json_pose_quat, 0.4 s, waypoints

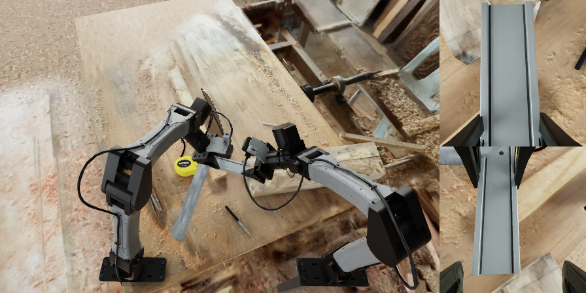R 310 -51 138, 26 68 -69, 95 -30 6, 76. L 327 50 122, -17 -52 -83, -95 30 0, 40. Camera -106 39 908, 53 1 -85, 1 -100 0
{"right": {"position": [0.310, -0.051, 0.138], "rotation": [0.212, -0.735, -0.552, -0.333], "gripper": 0.076}, "left": {"position": [0.327, 0.050, 0.122], "rotation": [0.233, 0.568, -0.771, 0.169], "gripper": 0.040}}

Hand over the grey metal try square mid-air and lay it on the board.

{"right": {"position": [0.310, -0.037, 0.126], "rotation": [0.223, -0.735, -0.551, -0.326]}, "left": {"position": [0.331, 0.050, 0.128], "rotation": [0.232, 0.566, -0.769, 0.183], "gripper": 0.000}}
